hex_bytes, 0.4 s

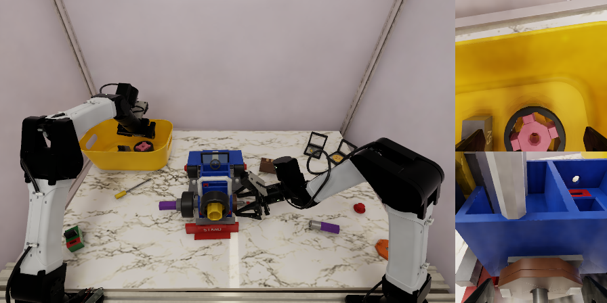R 38 588 437, -94 34 -6, -3 9 100, 74. L -340 539 736, 2 85 53, 99 5 -12, 90. Camera 647, 1 65 76, 100 -1 0

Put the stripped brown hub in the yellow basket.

7FB7F87F57FB7F980AA508008008008008008000BB
